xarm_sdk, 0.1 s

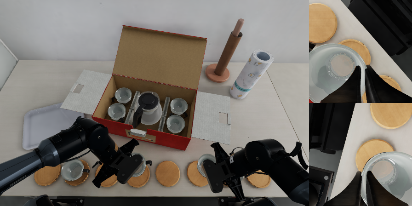R 106 -200 121, -4 25 -97, 97 26 3, 6. L 118 79 131, -20 -30 -93, -75 66 -5, 6. Camera 0 -1 718, 54 -1 -84, -1 -100 1
right.set_servo_cartesian([106.4, -200.3, 121.5, 178.3, -14.6, 105.3])
right.set_gripper_position(51)
left.set_servo_cartesian([117.6, 79.2, 131.1, -177.0, -20.6, -132.5])
left.set_gripper_position(49)

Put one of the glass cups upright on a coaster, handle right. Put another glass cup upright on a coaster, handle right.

right.set_servo_cartesian([103.5, -203.1, 89.3, 180.7, -16.0, 114.9])
right.set_gripper_position(11)
left.set_servo_cartesian([119.0, 84.7, 93.0, -181.5, -17.9, -140.4])
left.set_gripper_position(6)
